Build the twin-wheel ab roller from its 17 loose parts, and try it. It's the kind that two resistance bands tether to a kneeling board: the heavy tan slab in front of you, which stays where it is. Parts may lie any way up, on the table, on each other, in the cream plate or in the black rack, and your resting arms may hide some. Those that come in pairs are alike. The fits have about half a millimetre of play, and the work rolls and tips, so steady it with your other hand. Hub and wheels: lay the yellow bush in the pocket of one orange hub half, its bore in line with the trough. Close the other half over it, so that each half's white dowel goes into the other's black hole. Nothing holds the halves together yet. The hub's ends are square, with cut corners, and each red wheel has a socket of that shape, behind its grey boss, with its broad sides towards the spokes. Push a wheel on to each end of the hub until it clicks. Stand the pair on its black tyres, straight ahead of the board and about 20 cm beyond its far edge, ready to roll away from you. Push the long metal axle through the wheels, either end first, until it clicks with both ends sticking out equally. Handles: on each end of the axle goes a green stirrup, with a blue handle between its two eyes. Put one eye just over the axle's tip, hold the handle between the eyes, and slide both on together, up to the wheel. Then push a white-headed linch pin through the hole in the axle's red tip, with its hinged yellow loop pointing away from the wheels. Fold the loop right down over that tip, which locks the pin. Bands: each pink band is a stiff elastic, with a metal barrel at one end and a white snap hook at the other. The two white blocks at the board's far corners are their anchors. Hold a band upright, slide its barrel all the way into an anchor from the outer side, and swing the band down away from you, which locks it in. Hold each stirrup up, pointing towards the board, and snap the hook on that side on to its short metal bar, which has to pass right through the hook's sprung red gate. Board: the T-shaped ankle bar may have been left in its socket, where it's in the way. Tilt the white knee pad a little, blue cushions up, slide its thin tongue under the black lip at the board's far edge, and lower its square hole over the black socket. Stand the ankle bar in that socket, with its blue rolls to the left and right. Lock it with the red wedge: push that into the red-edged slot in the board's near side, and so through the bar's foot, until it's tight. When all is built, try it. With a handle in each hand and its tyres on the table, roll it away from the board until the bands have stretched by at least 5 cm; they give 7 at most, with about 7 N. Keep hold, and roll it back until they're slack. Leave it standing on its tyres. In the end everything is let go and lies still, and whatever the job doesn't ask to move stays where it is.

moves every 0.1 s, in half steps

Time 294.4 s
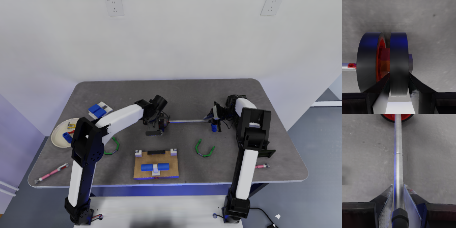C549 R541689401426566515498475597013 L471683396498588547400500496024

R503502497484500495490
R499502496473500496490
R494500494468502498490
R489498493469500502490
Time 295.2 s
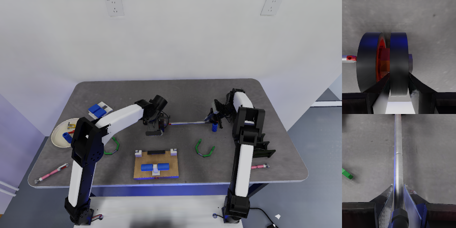C549 R543691400430571498498500600013 L471683396498588547400500496024

R489492504
R489492504
R491492505
R491492505
R491490505
R491490505
R491492505
R491492505
R491492505
R491490505
R491490505
R493492504
R493492504
R493492504
R491490505504500505490
R490490508504500505490
R486488509504500507490
R484488510503502508490
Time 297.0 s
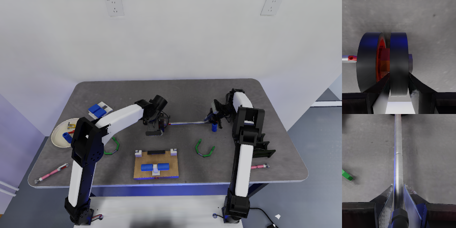C549 R542691400429571498498501600013 L471683396498588547400500496024

R482486508503502509490
R482484508503502509490
R484484508503500509490
R488486508503500509490
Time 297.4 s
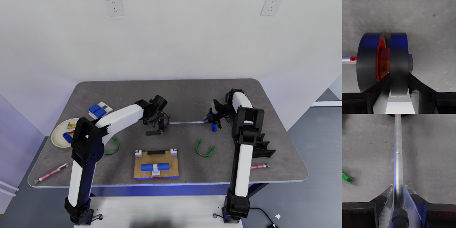C549 R541691401429570498498501600013 L471683396498588547400500496024

R487484506503500509490
R487484505503502509490
R487484506503502509490
R490486508504500507490
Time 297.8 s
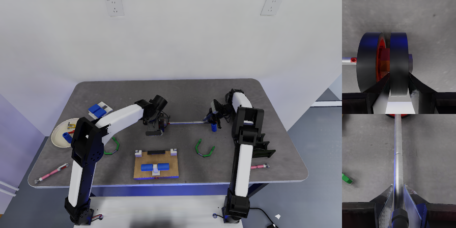C549 R541691401428569498498501600013 L471683396498588547400500496024

R490486508504500507490
R490484508504500507490
R490484508504500507490
R489486506503500508490
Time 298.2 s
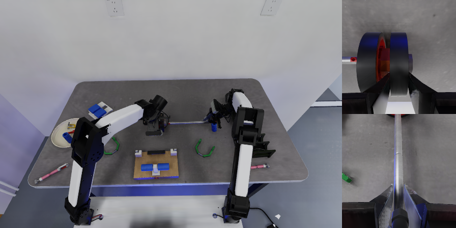C549 R541691401429570498498501600013 L471683396498588547400500496024

R487484506503500508490
R487484506503500508490
R487484506504500507490
R487486505505500509490
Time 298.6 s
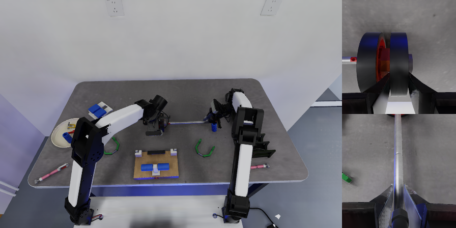C549 R541691401429570498498501600013 L471683396498588547400500496024

R487486505505500509490
R490484508504500507490
R492486507504500505490
R490484508504500507490
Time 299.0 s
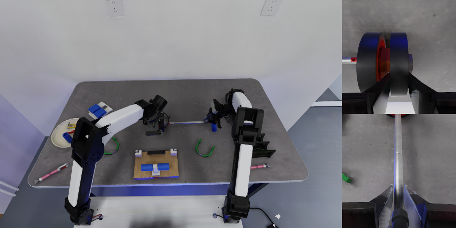C549 R541691401428570498498501600013 L471683396498588547400500496024

R489484506504500507490
R489484506504500507490
R489484506503502508490
R489482506501502508490
R489478506499502509490
R489476504497502510490
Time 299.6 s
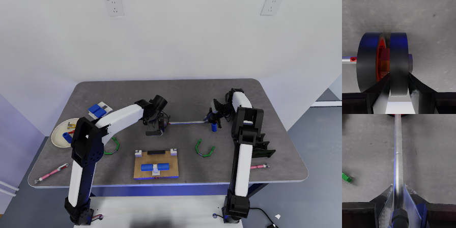C549 R541691401429570497498502600013 L471683396498588547400500496024

R488474502495502510490
R486472503498502511490
R482472504500502513490
R483474506502502512490
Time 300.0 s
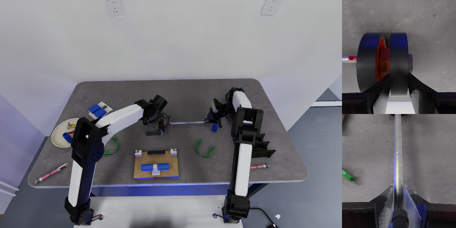C549 R542691401430571495498505600013 L471683396498588547400500496024

R483474506502502512490
R483474506502502512490
R483474506502502512490
R481476506502502512490
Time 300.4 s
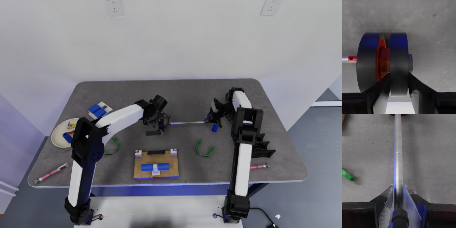C549 R542691401430571494498506600013 L471683396498588547400500496024

R481476506504502511490
R481474506504502511490
R481474506504502511490
R482472508505502513490
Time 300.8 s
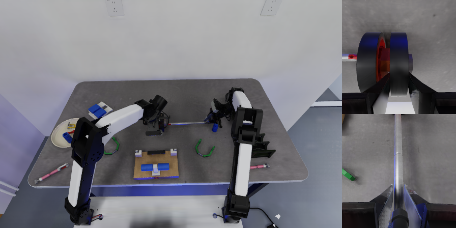C549 R542691400430571494498506600013 L471683396498588547400500496024

R482472508505502513490
R482472508505502513490
R481472506505502513490
R481472506505502513490
R483474506504502511490
R483474506504502511490
R483474506504502511490
R482472508505502513490
R480468509503502514490
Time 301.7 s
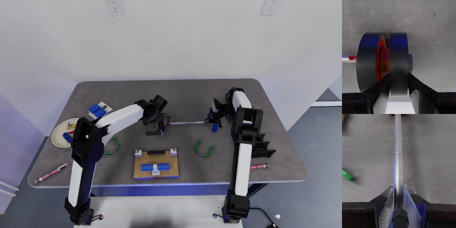C549 R542690401429571495498506600013 L471683396498588547400500496024

R480466509503502514490
R479468505503502516490
R480476503501502515490
R480478505502502512490
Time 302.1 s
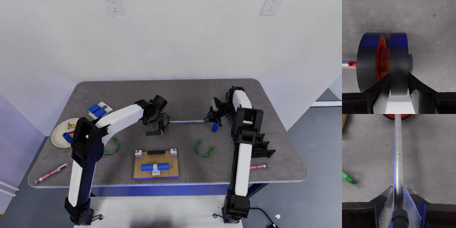C549 R542689401428570495498506600013 L471683396498588547400500496024

R481478506502502512490
R483478506502502512490
R482478504502502512490
R482480504502502512490
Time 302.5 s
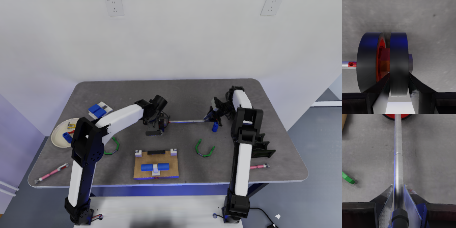C549 R542689401428570495498506600013 L471683396498588547400500496024

R482480504502502512490
R483478506502502512490
R483478506502502512490
R483478506502502512490
R482480504502502512490
R482480504502502512490
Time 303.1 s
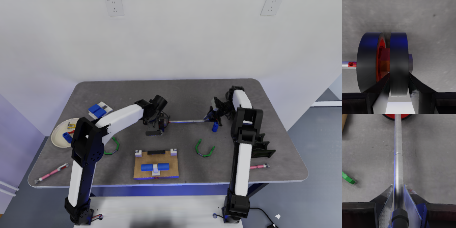C549 R542689401428569495498506600013 L471683396498588547400500496024

R482480504502502512490
R483478506504502511490
R483480506504502511490
R483478506504502511490
R484476508504502511490
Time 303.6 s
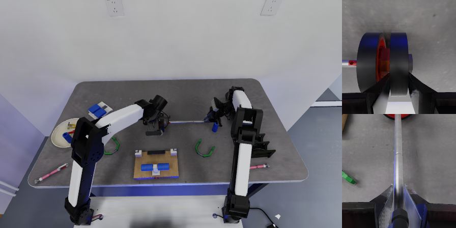C549 R542689401428569494498506600013 L471683396498588547400500496024

R484476508504502511490
R483476506504502511490
R483478506504502511490
R483478506504502511490
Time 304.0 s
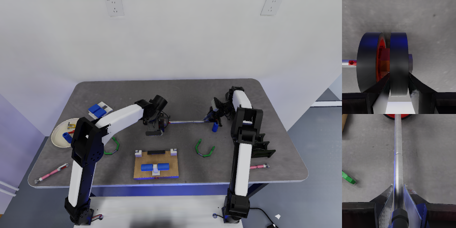C549 R542689401428569494498506600013 L471683396498588547400500496024

R484476508504502511490
R483476506504502511490
R483476506504502511490
R481476506504502511490
R477476508504502511490
R475476507504502511490
R472476505505502513490
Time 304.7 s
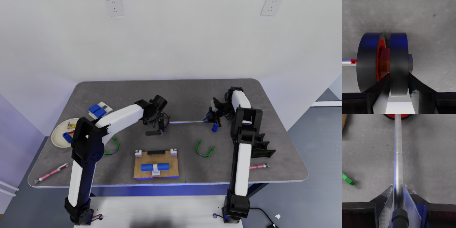C549 R541690401428569494498507600013 L471683396498588547400500496024

R470476506505502513490
R471474508506502513490
R469474509506502511490
R469472509504502511490
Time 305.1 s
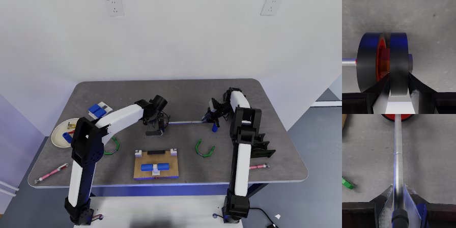C549 R539690401428569494499507600013 L471683396498588547400500496024

R467474507504502511490
R468474505504502511490
R475474507506502511490
R475474507506502511490
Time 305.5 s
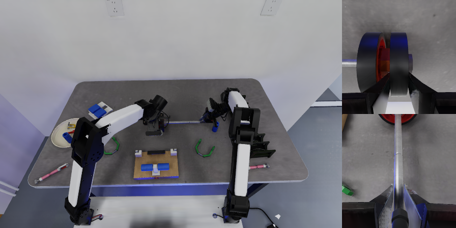C549 R536690401428569494499507600013 L471683396498588547400500496024

R473474507506500511490
R475474507506500511490
R477474506503502509490
R477474506503502509490
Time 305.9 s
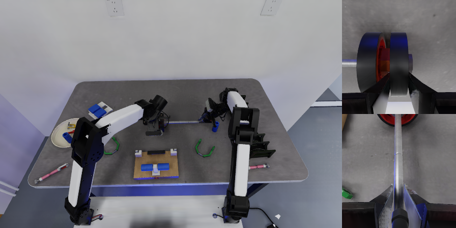C549 R534690401428569494499507600013 L471683396498588547400500496024

R479474507504500511490
R481476506506500511490
R485476505504502511490
R485476505503502509490
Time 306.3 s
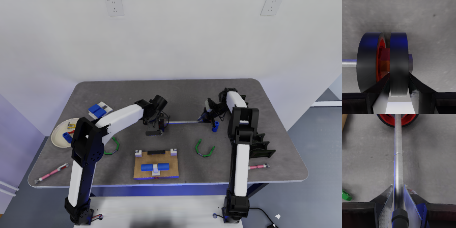C549 R533690401427569494499507600013 L471683396498588547400500496024

R486474507505502509490
R486474507506500511490
R485476505506500511490
R485476505503500509490
R485476505503502509490
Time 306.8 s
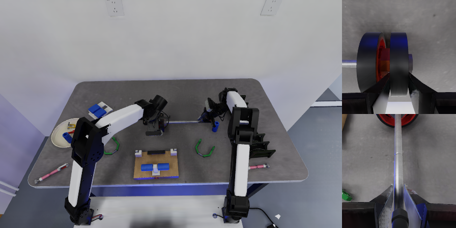C549 R533690401428569495499507600013 L471683396498588547400500496024

R485476505503502509490
R485478505504500511490
R486476507506500511490
R485476505506500511490
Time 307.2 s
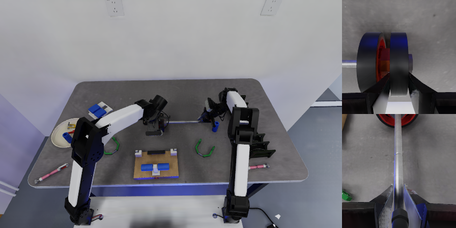C549 R533690401428569495499507600013 L471683396498588547400500496024

R485476505503502509490
R485476505503502509490
R486476507505500509490
R486476507506500511490
R479474505503500509490
R474474505503500509490
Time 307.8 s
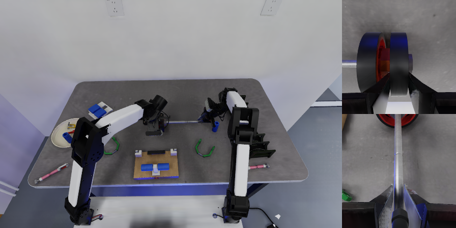C549 R533690401428569494499507600013 L471683396498588547400500496024

R465474503503500509490
R461472503503502509490
R457472504501502510490
R453474504501500508490
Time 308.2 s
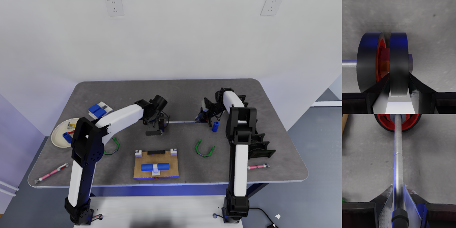C549 R528689400428569494499508600013 L471683396498588547400500496024

R451474504499500509490
R451474504499500509490
R446476504498500511490
R442478503498500511490
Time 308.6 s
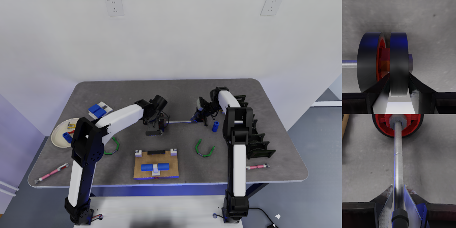C549 R522689400429570492499510599013 L471683396498588547400500496024

R442478503498500511490
R442480503498502511490
R441482501495502510490
R439484502495500510490
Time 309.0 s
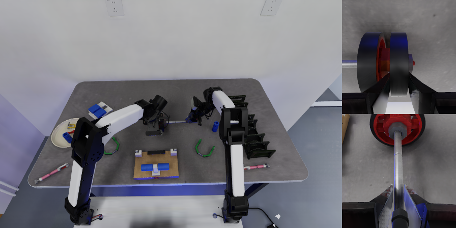C549 R515689400429570490499514599013 L471683396498588547400500496024

R439484502495500510490
R441486501494500508490
R447488499496500508490
R453488499496500508490
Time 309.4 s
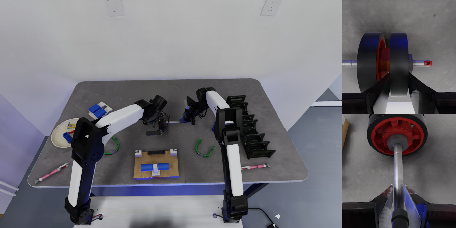C549 R507689400429570488499517599013 L471683396498588547400500496024

R465488502498500507490
R468488500498500507490
R470490500498500507490
R468490500498500507490
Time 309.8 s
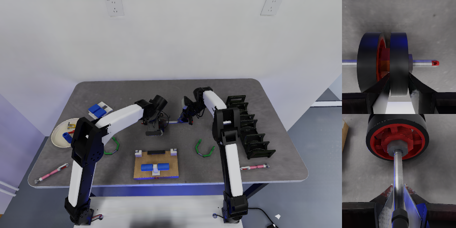C549 R504690400430570486500519598013 L471683396498588547400500496024

R470490500498500507490
R470490500
R468492500498498505490
R471492502
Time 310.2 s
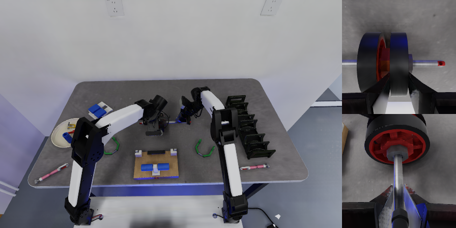C549 R501690400430570485499520598013 L471683396498588547400500496024

R478492499
R487492498
R487492498
R487492498
R487492498
R487490498
R487492500
R489492499
R489492499
R489492499
R489492499
R489492499
R489490499
R489492499
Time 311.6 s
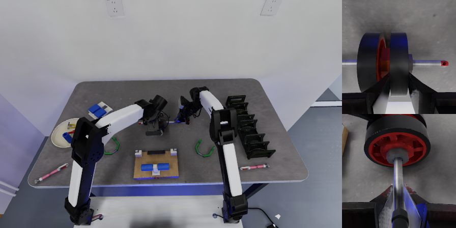C549 R500690400430570485499521598013 L471683396498588547400500496024

R489492499
R492492501
R492492501
R494492500
R494492500
R494492500
R494492500
R494492500
R494492500
R494492500
R494492500499500504518
R494492500499500504518
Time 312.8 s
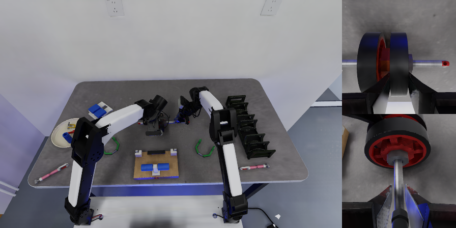C549 R499689400428568485499521598022 L471683396498588547400500496024

R496494499501500504513
R502502499
R508502504
R508498506
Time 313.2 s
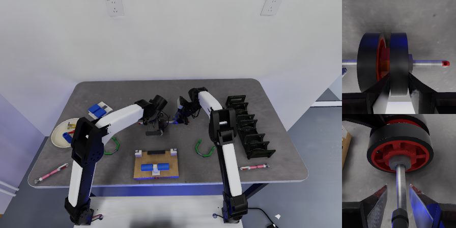C549 R498689399427567484497521598029 L471683396498588547400500496024

R508498504
R512502504511500496500
R516504503520498495500
R520504508534496495500
R525506511542496494500
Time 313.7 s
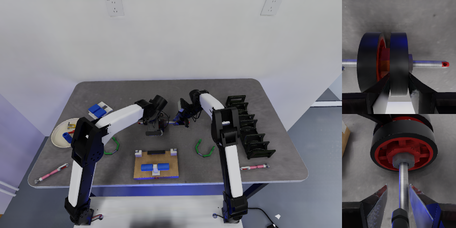C549 R499690398427567490496510599029 L471683396498588547400500496024

R522504514533498493500
R518502515534500495500
R517502511541502496500
R515500514549502496500
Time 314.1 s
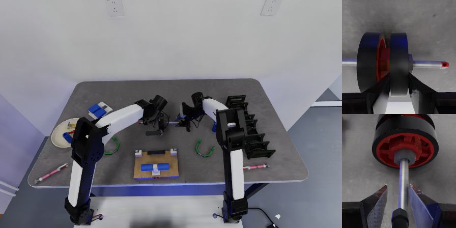C549 R500690397426567503495489599029 L471683396498588547400500496024

R514498516551504495500
R510498518549504496500
R508498516549504496500
R508496516543504496500
